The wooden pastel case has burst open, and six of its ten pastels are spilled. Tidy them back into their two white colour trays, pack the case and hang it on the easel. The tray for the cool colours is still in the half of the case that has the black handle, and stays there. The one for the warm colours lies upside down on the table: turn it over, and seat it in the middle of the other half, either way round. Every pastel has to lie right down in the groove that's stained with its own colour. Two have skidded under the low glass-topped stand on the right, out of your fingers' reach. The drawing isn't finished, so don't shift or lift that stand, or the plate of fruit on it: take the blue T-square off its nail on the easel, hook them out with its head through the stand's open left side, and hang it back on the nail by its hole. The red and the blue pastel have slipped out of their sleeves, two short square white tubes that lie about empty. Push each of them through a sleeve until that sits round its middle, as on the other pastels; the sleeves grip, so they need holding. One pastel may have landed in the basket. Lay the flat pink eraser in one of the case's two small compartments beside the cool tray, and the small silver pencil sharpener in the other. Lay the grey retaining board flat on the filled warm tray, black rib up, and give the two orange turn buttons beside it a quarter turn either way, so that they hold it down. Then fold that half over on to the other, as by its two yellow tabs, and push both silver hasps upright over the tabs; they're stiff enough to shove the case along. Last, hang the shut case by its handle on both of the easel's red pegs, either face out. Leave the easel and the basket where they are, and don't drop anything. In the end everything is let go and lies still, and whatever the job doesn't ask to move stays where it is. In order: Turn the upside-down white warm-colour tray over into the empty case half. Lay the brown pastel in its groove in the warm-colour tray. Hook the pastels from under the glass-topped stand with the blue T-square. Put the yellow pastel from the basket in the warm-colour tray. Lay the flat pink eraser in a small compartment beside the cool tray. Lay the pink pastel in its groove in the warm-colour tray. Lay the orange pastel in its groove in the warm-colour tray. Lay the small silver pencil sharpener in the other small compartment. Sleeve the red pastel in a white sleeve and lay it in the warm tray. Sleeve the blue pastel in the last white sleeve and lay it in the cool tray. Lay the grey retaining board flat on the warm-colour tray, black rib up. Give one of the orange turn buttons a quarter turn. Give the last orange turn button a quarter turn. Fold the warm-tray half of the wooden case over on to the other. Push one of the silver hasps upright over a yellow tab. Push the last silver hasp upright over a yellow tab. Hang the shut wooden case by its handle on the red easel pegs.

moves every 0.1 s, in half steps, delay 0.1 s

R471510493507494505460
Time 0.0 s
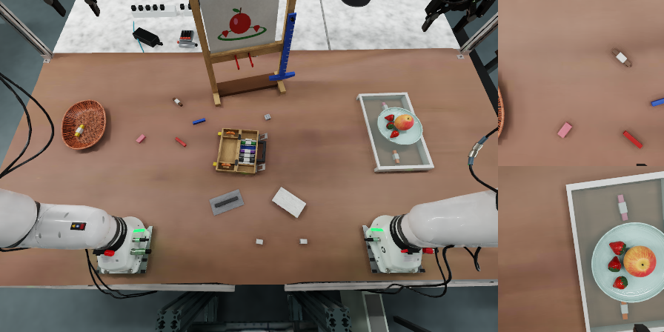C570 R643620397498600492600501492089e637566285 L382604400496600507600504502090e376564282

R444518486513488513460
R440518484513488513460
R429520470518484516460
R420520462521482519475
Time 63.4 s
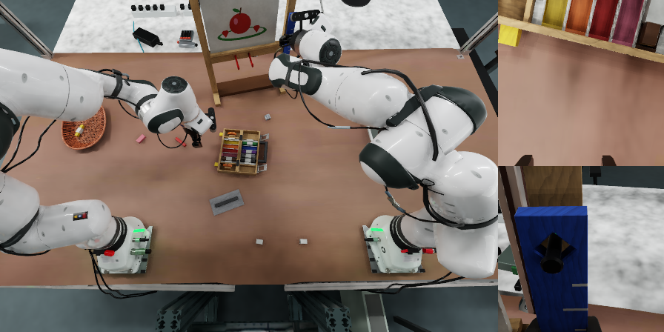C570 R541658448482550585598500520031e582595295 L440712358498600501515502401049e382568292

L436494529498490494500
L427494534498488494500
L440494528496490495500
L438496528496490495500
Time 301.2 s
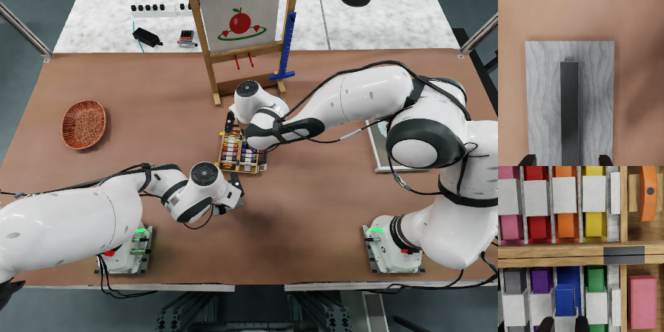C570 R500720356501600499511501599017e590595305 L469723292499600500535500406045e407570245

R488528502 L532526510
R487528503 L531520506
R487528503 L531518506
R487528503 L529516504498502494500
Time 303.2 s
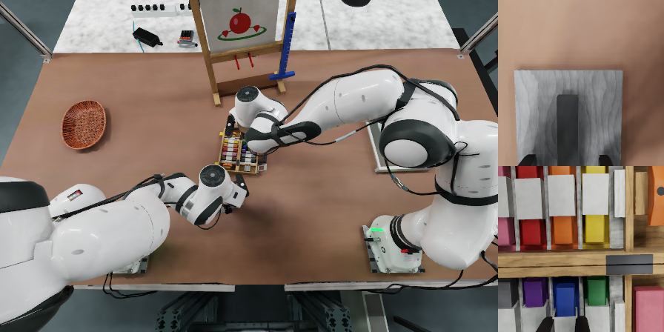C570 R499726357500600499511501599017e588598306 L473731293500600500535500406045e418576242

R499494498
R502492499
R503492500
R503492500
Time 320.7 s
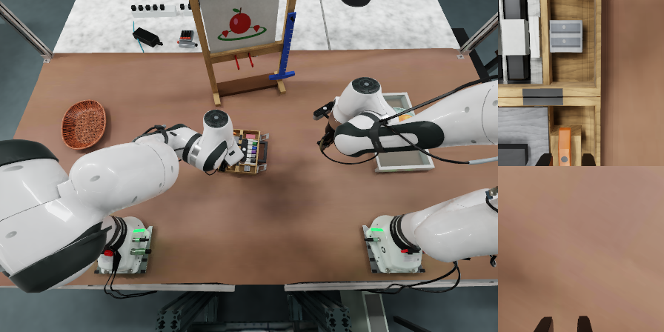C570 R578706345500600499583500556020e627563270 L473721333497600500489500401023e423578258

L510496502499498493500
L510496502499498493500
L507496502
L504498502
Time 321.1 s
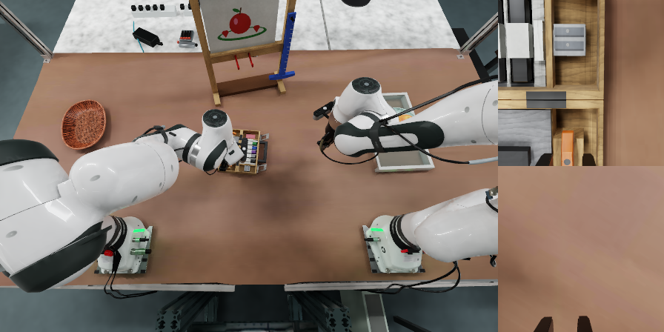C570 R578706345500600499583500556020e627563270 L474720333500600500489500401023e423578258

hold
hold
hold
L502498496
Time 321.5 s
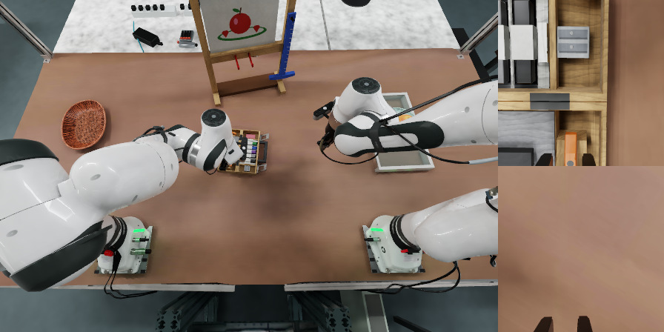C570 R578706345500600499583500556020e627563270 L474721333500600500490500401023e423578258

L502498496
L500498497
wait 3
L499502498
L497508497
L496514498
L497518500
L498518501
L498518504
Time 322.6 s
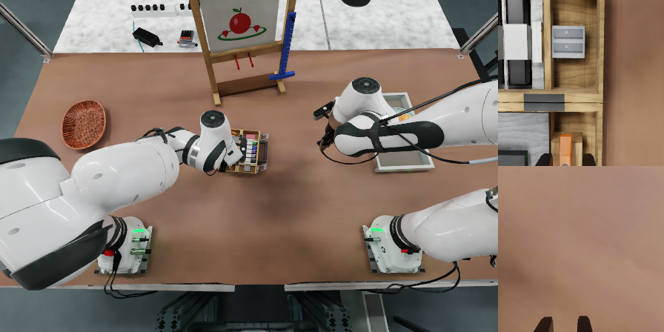C570 R578706345500600499583500556020e627563270 L474722332501600499490499401023e423578259

L499514506
L498510507
L498508507
L498508507
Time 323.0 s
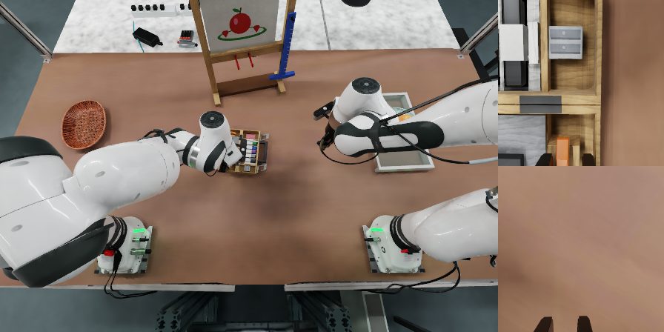C570 R578706345500600499583500556020e627563270 L474723332502600499490499401023e423578260

L498508507503500503489
L498508507503500503489
L498508507503500503489
L498508504
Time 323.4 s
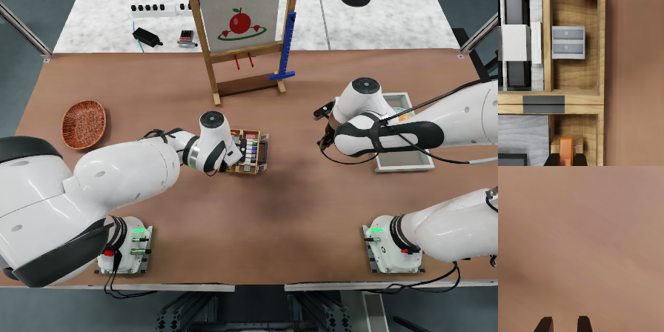C570 R578706345500600499583500556020e627563270 L474723333502600499490499401012e424578259

L498508504
L500506503
L501502504
L505500503
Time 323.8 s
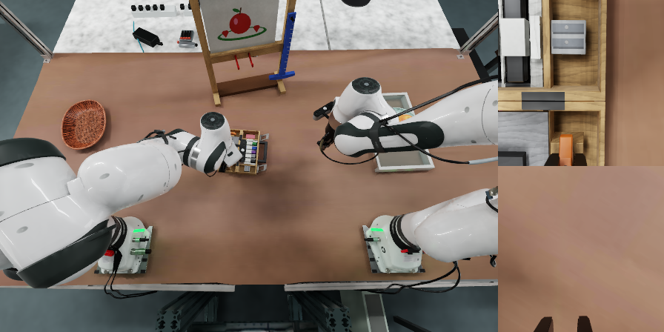C570 R578706345500600499583500556020e627563270 L473724333500600500490500401012e424579259

L507498502
L507496502
L506496501
hold
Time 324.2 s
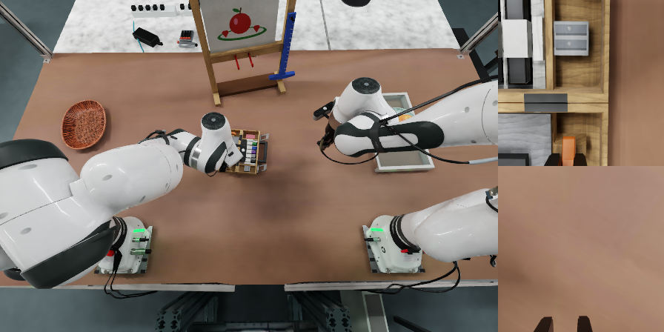C570 R578706345500600499583500556020e627563270 L473724333500600500490500401012e425579259

hold
hold
hold
L499500498e500500500
L497500500498492501500e500500500
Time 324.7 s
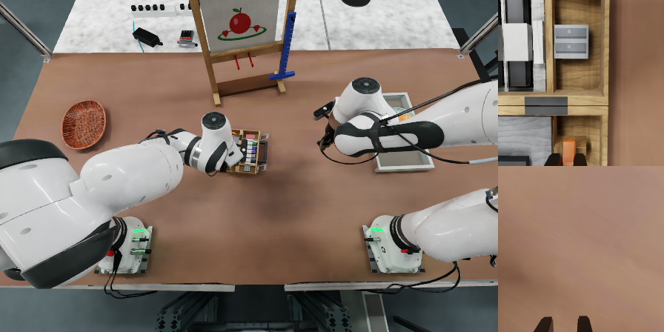C570 R578706345500600499583500556020e627563270 L474724333501600500490500401012e425579259

L497500500498484501500e500500500
L496500501498474501500e500500500
L496500501500464500500e500500500
L494500502501454502500e500500500
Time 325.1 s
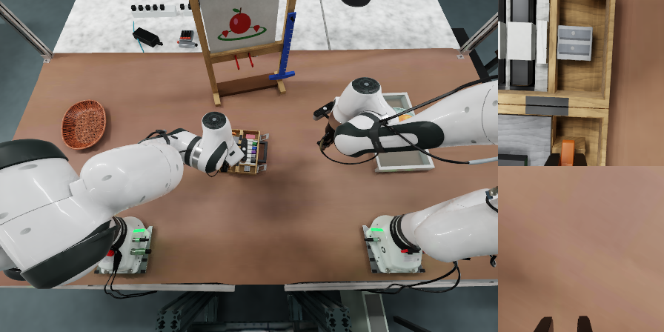C570 R578706345500600499583500556020e627563270 L474724333501600500499500400012e425579259

L494500502501446502500e500500500
L494500502501440502500e501500502
L494500502500436500500e501500502
L494500502500432500500e501500502
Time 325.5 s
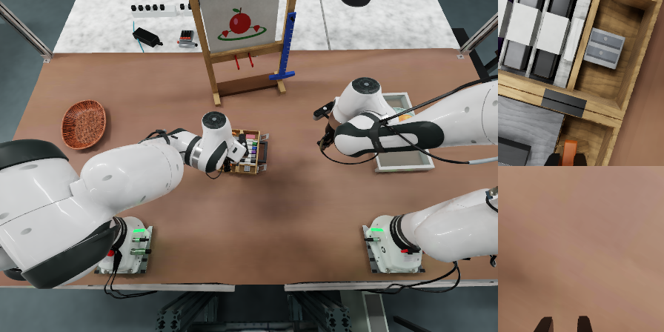C570 R578706345500600499583500556020e627563270 L474724333501600500531500405012e425580259

L494500502498428501500e500500503
L496502501498424501500e500500503
L496502501498422501500e500500503
L496502501498422501500e500500503
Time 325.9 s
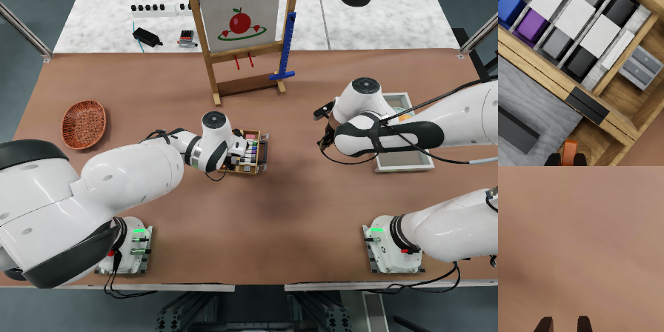C570 R578706345500600499583500556020e627563270 L474724333501600500564500423012e425580259

L496502501498422501500e500500503
L496502501498422501500e500500503
L496502501498424501500e500500503
L497502500498428501500e500500503
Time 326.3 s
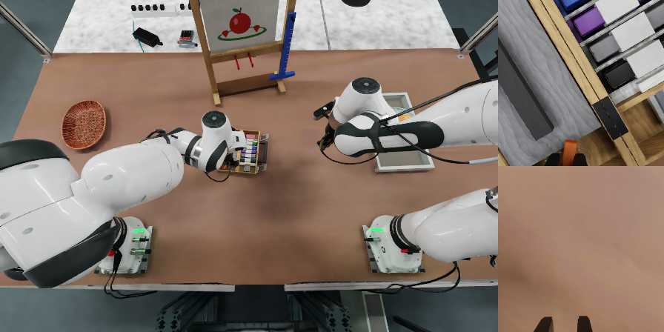C570 R578706345500600499583500556020e627563270 L474724333501600501586500449012e425580259

L497502500498432501500e500500503
L497502500498436501500e500500503
L497502500498442501500e500500503
L497502500498450501500e500500503
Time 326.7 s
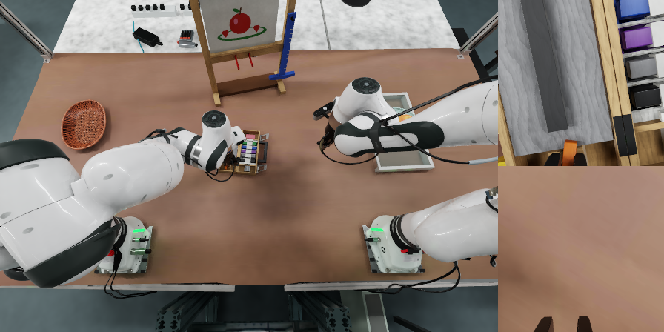C570 R578706345500600499583500556020e627563270 L474724334501600501598500482012e425580259

L497502500498458501500e500500503
L499502498498466501500e500500503
L499502498498476501500e500500503
L499502498498484501500e500500503
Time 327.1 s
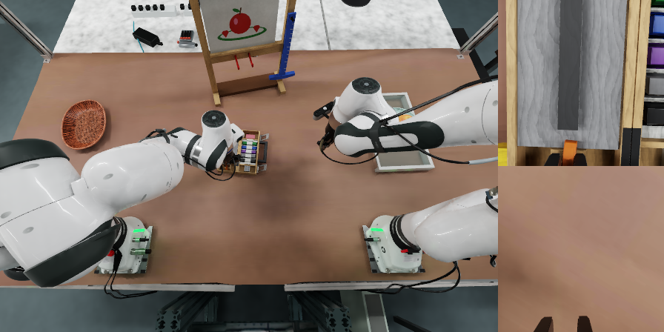C570 R578706345500600499583500556020e627563270 L474724334500600501600500496012e425580259

L499502498498490501500
L499502498498492501500
hold
hold
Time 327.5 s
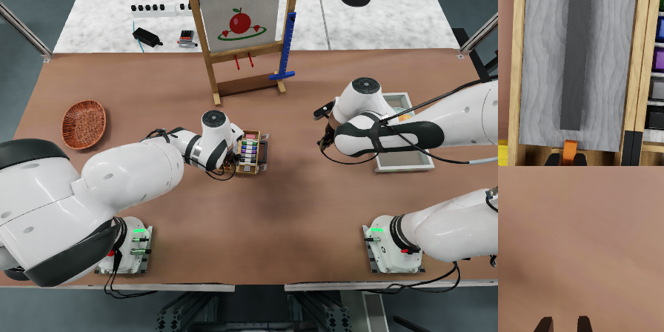C570 R578706345500600499583500556020e627563270 L474724334500600501600500499012e425580259

hold
hold
hold
hold
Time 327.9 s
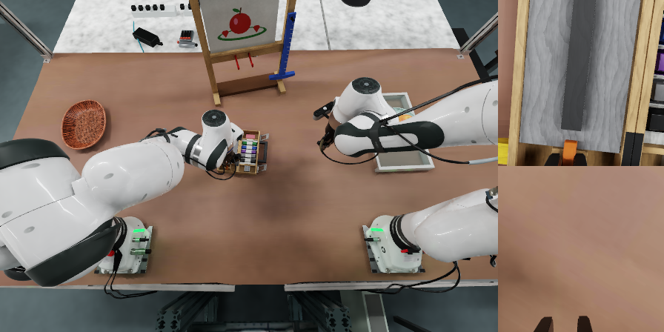C570 R578706345500600499583500556020e627563270 L474724333500600500600500501012e425580260

L498500501500502500509
L500500503500502500509
L500498503502502499509
L498498504
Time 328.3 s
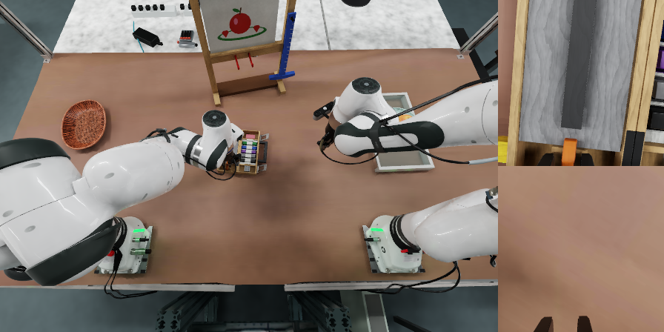C570 R578706345500600499583500556020e627563270 L474724333500600500600500501021e426580260

L498498504
L500498503
L500498503
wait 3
L497490500
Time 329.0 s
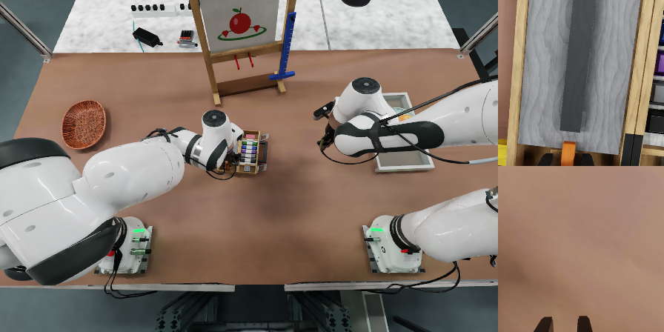C570 R578706345500600499583500556020e627563270 L474724334500600500600500501021e426580260

L497482497
L496466498
L499450498
L501440502497496500500
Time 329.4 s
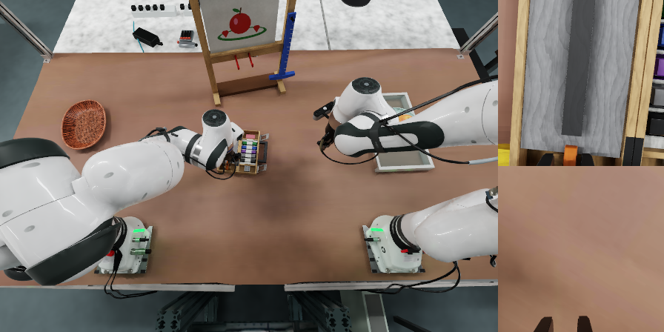C570 R578706345500600499583500556020e627563270 L474722336500600502600500498021e425579260

L502438499494490499500
L501448504494474499500
L502460512494458499500
L501472520494448499500
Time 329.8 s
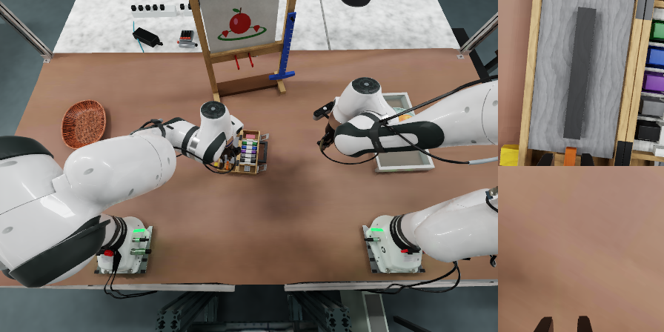C570 R578706345500600499583500556020e627563270 L474715339501600502599499510021e422577260

L503482529496444501500
L505488537496442501500
L506496545496440501500
L506502552497438503500
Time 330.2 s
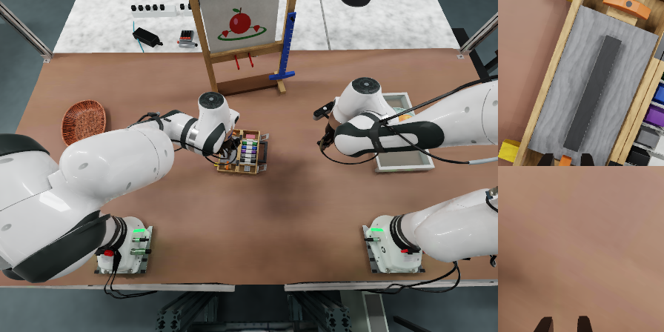C570 R578706345500600499583500556020e627563270 L474712344501600501593499536021e423578261

L509504555497438503500
L512506555500438503500
L512506555500438503500
L513506554500438503500
